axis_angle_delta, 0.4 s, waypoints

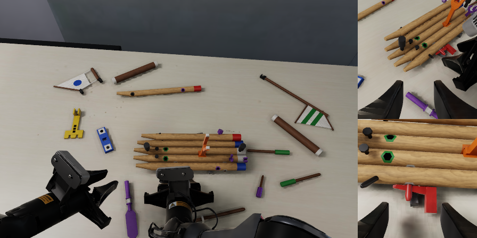R 254 -3 34, 76 9 -64, 11 -99 -1, 52. L 197 149 153, 66 -50 -56, -61 -80 0, 30. Camera -8 -31 734, 55 6 -83, 10 -99 0

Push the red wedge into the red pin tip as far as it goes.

right position: 1.2 -0.1 -1.3; rotation: 0.37 -0.93 -0.06 3.2; gripper: 5.3
left position: 0.0 0.0 0.0; rotation: -0.12 0.98 0.17 0.1; gripper: 3.0
